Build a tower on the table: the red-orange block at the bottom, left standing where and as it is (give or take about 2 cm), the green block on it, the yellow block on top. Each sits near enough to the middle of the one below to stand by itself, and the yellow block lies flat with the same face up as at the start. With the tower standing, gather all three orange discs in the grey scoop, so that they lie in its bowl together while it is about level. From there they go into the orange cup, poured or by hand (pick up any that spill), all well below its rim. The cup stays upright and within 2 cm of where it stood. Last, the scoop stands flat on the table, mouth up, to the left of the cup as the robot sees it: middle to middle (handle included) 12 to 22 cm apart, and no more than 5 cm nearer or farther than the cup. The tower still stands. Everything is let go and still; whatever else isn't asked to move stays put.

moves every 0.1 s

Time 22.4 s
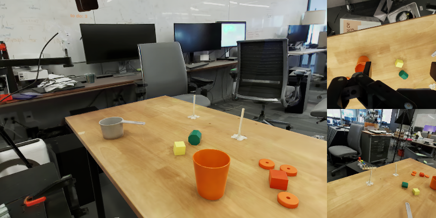C517 R473484339506599516458488590088e367426266

R508508510499503500500
R516517519499506500500
R515516519499505501500
R519520525498506502500
R522520530499508502500
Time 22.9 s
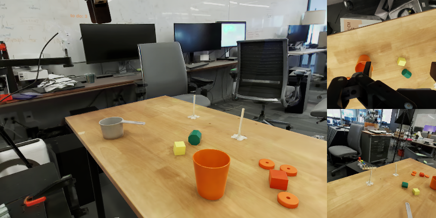C517 R477488342506599514461489592088e370422269

R518514526499507501500
R521514529499507501500
R524513532499508501500
R520508526500507501500
R523510529499508502500
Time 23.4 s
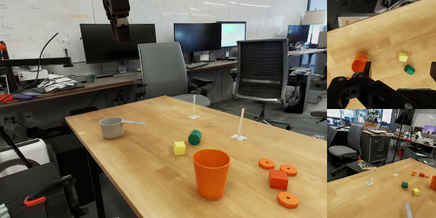C517 R484496352507599512470491595088e380414277

R526512531499509502500
R522509526499507502500
R524512529499508502500
R527514532499509502500
R522510526500507502500
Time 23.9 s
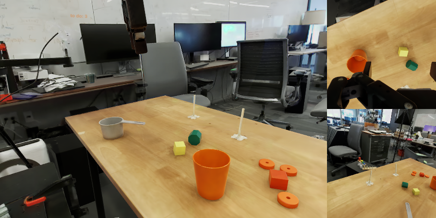C517 R490501360507599509478493597088e391408285

R524513529500507502500
R527515532500508502500
R522511526500507501500
R524514529499508502500
R526517530499509502500
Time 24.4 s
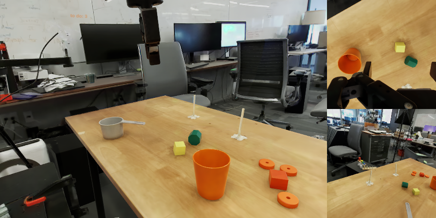C517 R497508369506600508486493599088e402405293

R523512524499507501500
R526516526498507501500
R529519528497508500500
R524514522498506500500
R525518526498507500500
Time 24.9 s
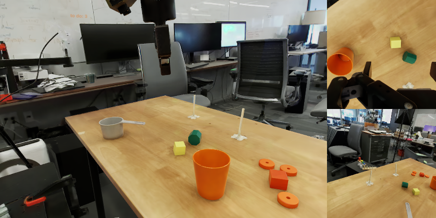C517 R503515378504600506494494600088e415404301

R527521527498508501500
R523515522498507500500
R525519524498507500500
R527523526498508500500
R523517521499506500500
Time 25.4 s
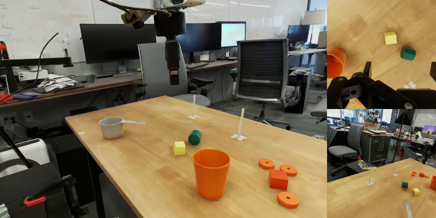C517 R509522385504600504503496600088e427406308

R524521524499507501500
R525525525499508501500
R521519521499506500500
R522524523499507500500
R522528524499508500500
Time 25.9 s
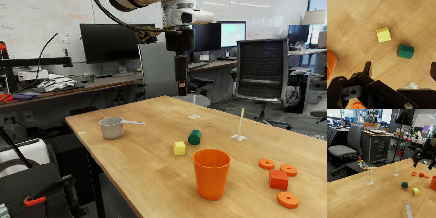C517 R514531391502600503511497599088e439410314

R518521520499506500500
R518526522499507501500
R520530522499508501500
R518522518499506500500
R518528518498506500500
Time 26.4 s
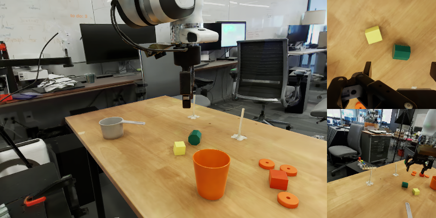C517 R518542397500600502519498598088e449416320

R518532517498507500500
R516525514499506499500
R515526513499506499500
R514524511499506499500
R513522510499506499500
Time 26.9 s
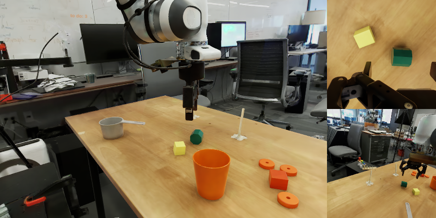C517 R521552400499600501526500596088e456422325

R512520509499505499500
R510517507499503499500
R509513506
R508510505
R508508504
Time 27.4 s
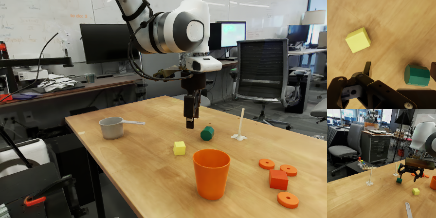C517 R522559402497600500529500596088e459425328

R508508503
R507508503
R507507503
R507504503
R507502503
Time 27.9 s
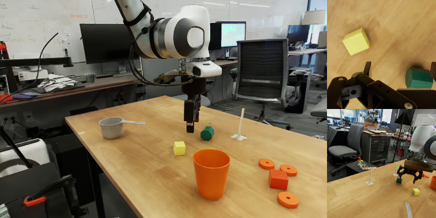C517 R522562402497600500529500596088e461427329

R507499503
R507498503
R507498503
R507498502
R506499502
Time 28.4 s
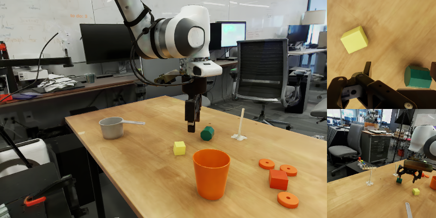C517 R523562402499600500529500596088e461427329

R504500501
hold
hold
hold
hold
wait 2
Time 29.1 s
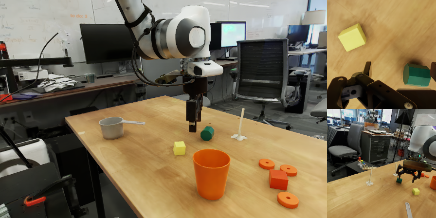C517 R524562403499600500530500596088e461428330

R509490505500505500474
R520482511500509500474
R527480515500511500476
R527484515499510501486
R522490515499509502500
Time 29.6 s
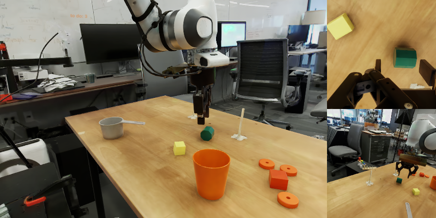C517 R532556406502600500538499592062e462429331

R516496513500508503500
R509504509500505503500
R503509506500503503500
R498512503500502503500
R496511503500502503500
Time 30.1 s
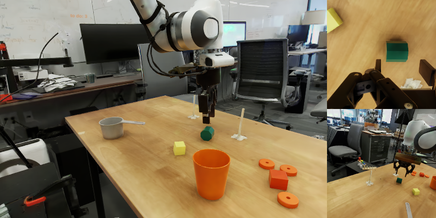C517 R536558408502600499543500590062e464432333

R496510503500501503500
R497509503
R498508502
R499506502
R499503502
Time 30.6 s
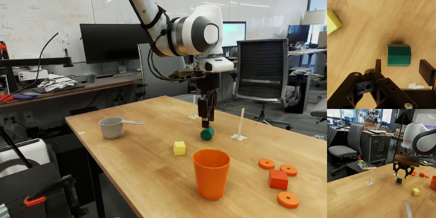C517 R535561408501600498543501590062e465434334

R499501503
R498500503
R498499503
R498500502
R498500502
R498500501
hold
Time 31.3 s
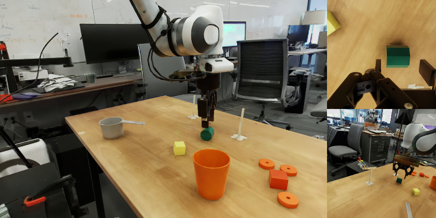C517 R535561409500600499544501590062e465434334

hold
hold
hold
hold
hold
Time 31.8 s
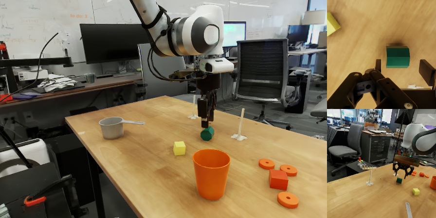C517 R535561409500600499544501590062e465435334

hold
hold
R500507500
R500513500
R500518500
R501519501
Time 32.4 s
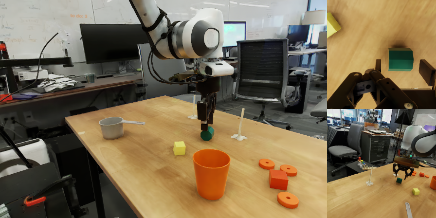C517 R534564408499600498543502590062e466436335

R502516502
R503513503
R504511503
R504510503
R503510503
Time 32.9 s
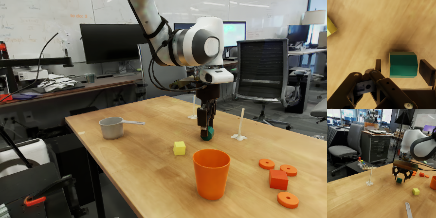C517 R534569408498600498543502590062e467438336

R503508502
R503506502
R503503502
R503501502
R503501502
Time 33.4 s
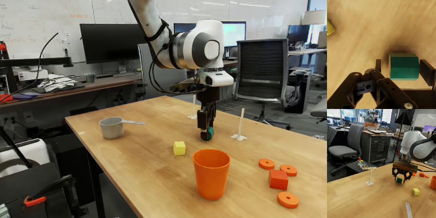C517 R534570408498600499544502590062e468439337

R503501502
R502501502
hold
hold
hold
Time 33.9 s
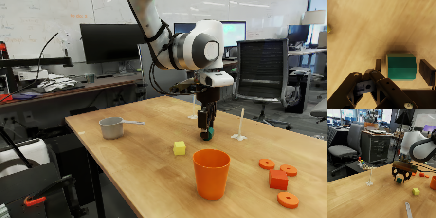C517 R535571409499600500543501590062e468439337

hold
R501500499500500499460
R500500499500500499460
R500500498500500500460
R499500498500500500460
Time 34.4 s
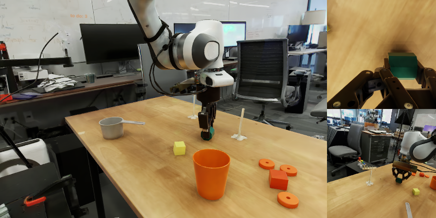C517 R535571409500600500543500590039e468439337

R499500498500500500462
R499500498500500500462
R499500498500500500462
R499500498
R499500498
R499500498
R499500498
R499500498
R499500498
R498500498
R498500498
R498483498
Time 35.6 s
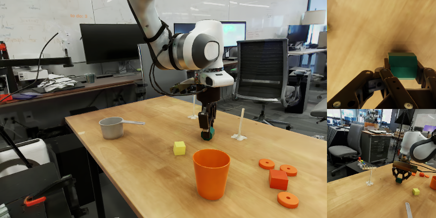C517 R535571409500600500543500590039e467439336

R498465498
R503458487
R507455476
R504466477
R505474471
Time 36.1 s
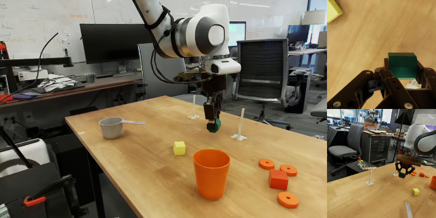C517 R540561403502600500544499590039e466433332

R505479467500499503490
R502484476500499503490
R504484472500499503490
R506483470501499503490
R503485478501499503490
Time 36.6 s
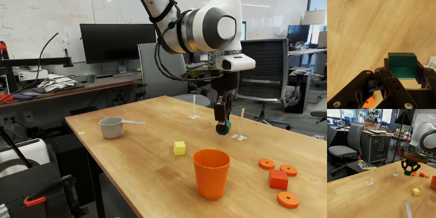C517 R544558392502600499544500590039e465430327

R506485473
R508485470
R505486477
R507487473
R509487471
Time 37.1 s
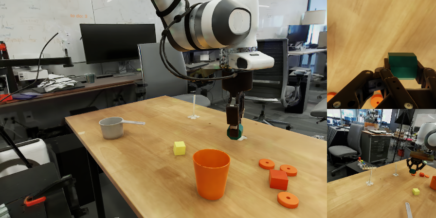C517 R549557379501600498544501590039e466428322

R506488479
R509488475
R510489472
R507489479
R510490475
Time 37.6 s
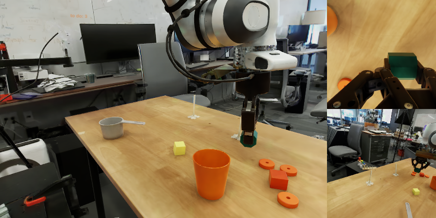C517 R553556367500600498544502590038e466426318

R512491472
R509491480
R511492476
R512493475
R510493482503499500490
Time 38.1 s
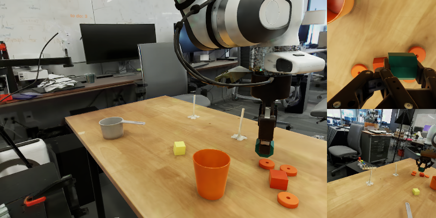C517 R557556356500600497544503590038e467426314

R511495481503499500490
R510496484503499500490
R510497486503499500490
R510497489503499500490
R507501496503499500490
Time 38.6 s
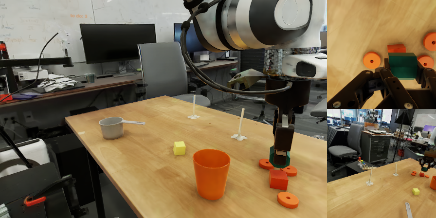C517 R561557346500600497544502590038e468426311

R505504502503499500490
R504506507503499500490
R504508509
R505508509
R506509509
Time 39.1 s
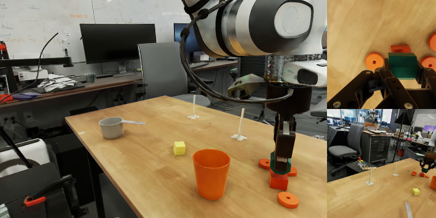C517 R561560345500600498544502590038e469427311

R506507509
R506504509
R506501508
R507499508
R507498508
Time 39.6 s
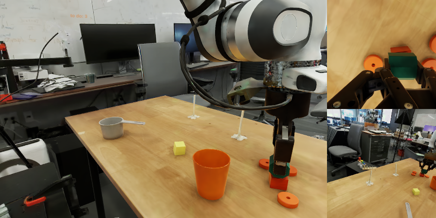C517 R561562345500600499544501590038e470428311

R506498507
R506498506
R505500505
R503501503
R501502501
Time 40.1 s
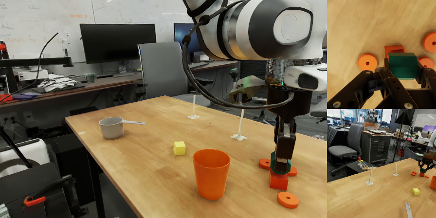C517 R562561347501600500543499590038e470428312

hold
hold
R499499499
R499498499
R498498499
R498499499
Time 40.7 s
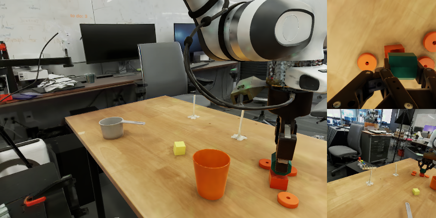C517 R563562347500600500543500590038e471429312

R498499499
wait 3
R499501499
R499504498
R498507498
R498507498
R498507498
R499506499
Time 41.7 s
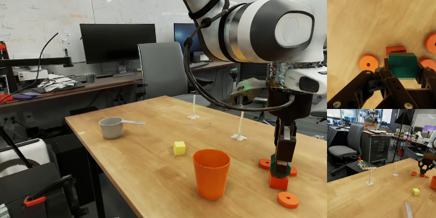C517 R562563347500600500543500590038e471429312

R499504499
R500503499
R500502500
hold
hold
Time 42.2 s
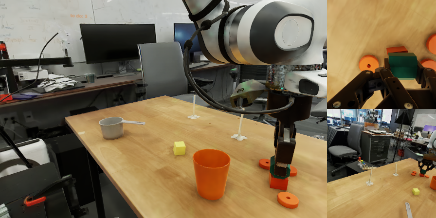C517 R562564347500600500543500590038e471429312

R500500500500500500526
R500500500500500500526
R500500500500500500526
R500500500500500500519
R500500500500500500509
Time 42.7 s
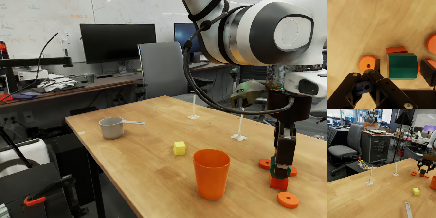C517 R562564347500600500543500590064e471429312

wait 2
R500476500
R500452500
R488450509500496500500
R474454517500493501500
R472470517500494502500
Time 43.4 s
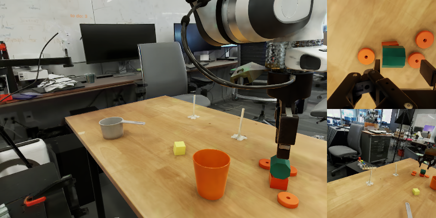C517 R562553349502600501540499592064e467425312

R462484520499492503500
R458490522499491503500
R466493516499493502500
R464492519499492501500
R463491521499491500500
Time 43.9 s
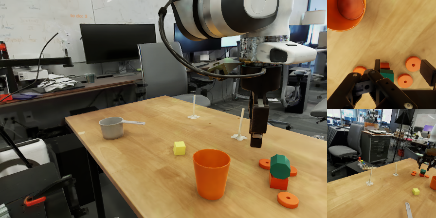C517 R552551357500600500532500595064e462421313

R471491515499493500500
R468491518499492500495
R466492520499490499495
R473493515499492499500
R470494518499491499500
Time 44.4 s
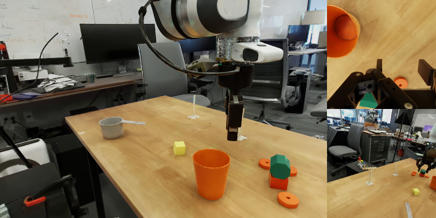C517 R541551365498600501522500598059e457418314

R467494519499490499500
R474494514499492498500
R471495517499491498500
R468495519499490498500
R475495513498492498500
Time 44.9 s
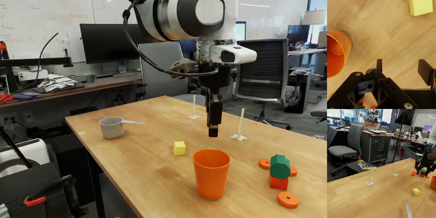C517 R531552373498600501512499599059e453417316

R472497516498491498500
R470498518498490498500
R476497514499492498500
R473500517499491498500
R472501517499490498500
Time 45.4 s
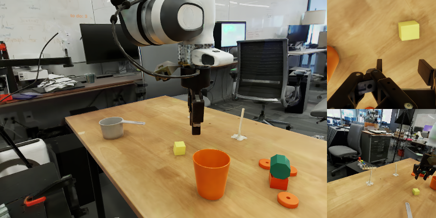C517 R520553381498600501501499600059e451416318

R477500513498492498500
R478504513498492498500
R482506511499493498500
R484507510499493498500
R486508509499494498500
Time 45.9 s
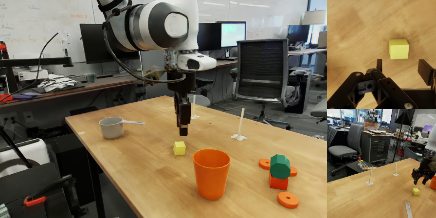C517 R511556386498600501491499600059e450416320

R492510506499496498500
R496511504499497499500
R500512502
R502511502
R503511502
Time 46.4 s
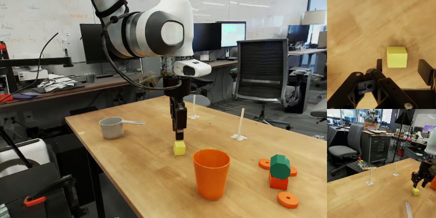C517 R509560387498600501489499599059e451417321

R503511502
R504510502
R504507501
R505504501
R505501501
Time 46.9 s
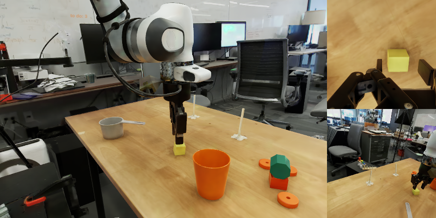C517 R509563387498600501488499599059e452418322

R505500502
R505499502
R505499502
R504499502
R503500503
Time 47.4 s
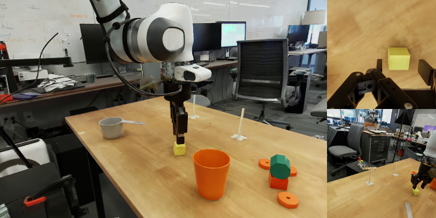C517 R509563387499600500487500599059e452418322

R502500503
R501501502
hold
hold
hold
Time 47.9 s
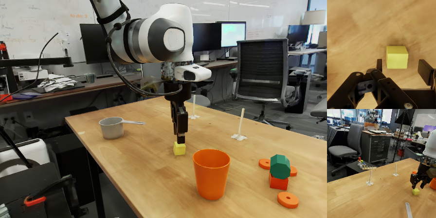C517 R510563388500600500488500599059e453418323

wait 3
R499505499
R499511499
R499514499
R500515500
R501514502
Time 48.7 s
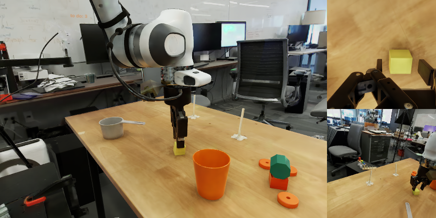C517 R509566387499600499488501599059e454420323

R502513503
R502512503
R502511503
R502509503
R502506503
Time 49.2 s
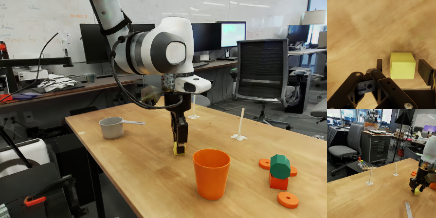C517 R509570387498600498488501599059e456422325

R502503503
R502501503
R501500502
hold
hold
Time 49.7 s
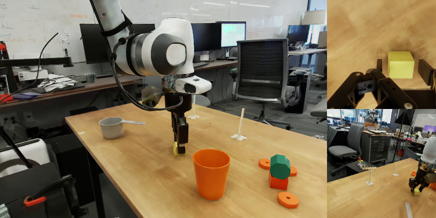C517 R510571387499600499488501599059e457422326

hold
hold
hold
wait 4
R499500499500500500460
R499500499500500500460
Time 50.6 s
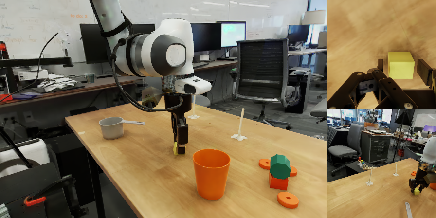C517 R510571387499600500488500599051e457422326

R500500499500500499460
R500500500500500499460
R500499500500500500465
R499499499500500500466
R499499499500500500466
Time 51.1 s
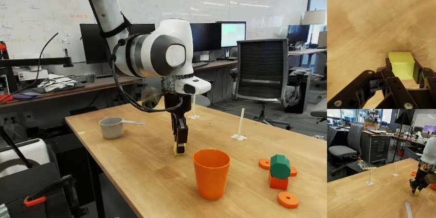C517 R510571387500600500488500599035e456422325

R499482499500500500466
R499464499
R507453493
R513446485
R519450477
R524457472
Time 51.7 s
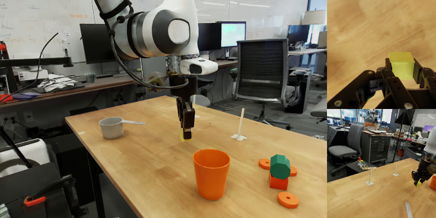C517 R516558384503600499489501599035e451417321

R527466470500499503490
R529472471500499504490
R522480480501499504490
R524483482501498504490
R527484481501498503490
